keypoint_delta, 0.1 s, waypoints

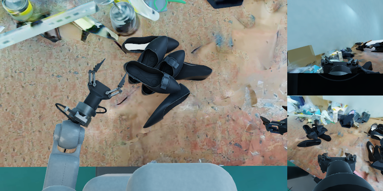R 452 1127 175, -24 82 51, 91 2 41, 89. L -100 1098 333, 50 9 86, 83 25 -51, 89. Camera 1388, 0 98 20, 100 0 0

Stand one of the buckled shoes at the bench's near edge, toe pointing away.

L528515525524525444574482480
